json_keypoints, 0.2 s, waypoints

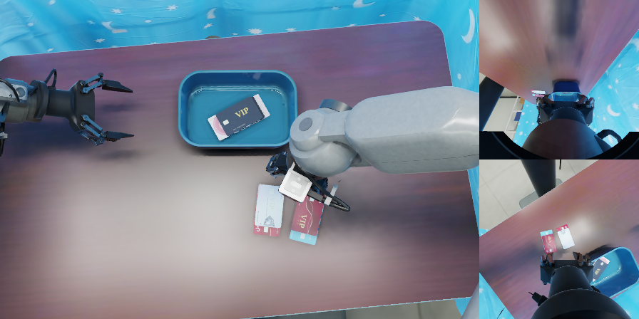R 340 -108 92, -3 5 -100, 51 86 3, 68. L 493 193 123, 0 -79 -62, 100 0 0, 88. Camera 152 7 1222, 21 -1 -98, -7 -100 0
{"right": {"points": [343.4, -113.8, 212.3, 317.9, -145.7, 91.2, 362.4, -69.8, 93.8]}, "left": {"points": [493.0, 287.9, 196.8, 547.1, 193.1, 123.1, 438.6, 193.5, 122.8]}}

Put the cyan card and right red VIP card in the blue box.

{"right": {"points": [314.1, -127.1, 192.5, 292.8, -163.6, 71.7, 330.2, -83.1, 73.5]}, "left": {"points": [492.9, 288.1, 196.6, 547.4, 193.3, 122.8, 438.1, 193.7, 122.5]}}
